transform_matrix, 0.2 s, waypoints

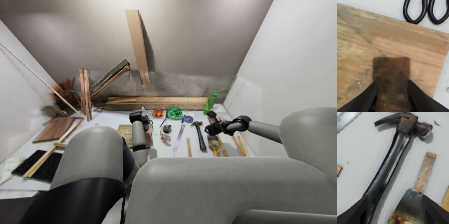R 432 -220 125, 46 21 -86, 43 -90 0, 56. L 472 255 66, 32 10 -94, 25 -97 -1, 31. Base. Camera 63 61 677, 70 0 -72, 0 -100 0
right matrix: 0.780 0.426 0.458 0.432 0.368 -0.905 0.215 -0.220 0.506 0.001 -0.863 0.125; gripper: 0.056
left matrix: 0.913 0.250 0.323 0.472 0.231 -0.968 0.098 0.255 0.337 -0.015 -0.941 0.066; gripper: 0.031
base: 0.000 0.000 0.000

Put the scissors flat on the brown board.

right gripper: 0.057
left matrix: 0.912 0.250 0.324 0.472 0.230 -0.968 0.098 0.256 0.338 -0.015 -0.941 0.066
base: 0.010 -0.001 0.000
